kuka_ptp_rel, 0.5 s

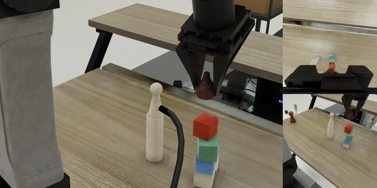R joints -10 92 85 -65 -6 -15, 311 -50 172, 32 4 -95, 11 -99 0, 28. Camera -209 -357 472, 68 57 -47, 64 -77 0

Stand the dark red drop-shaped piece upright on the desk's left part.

PTP_REL {A1 11.84, A2 -4.21, A3 0.88, A4 -4.65, A5 2.74, A6 7.66}
GRIP(0.0)
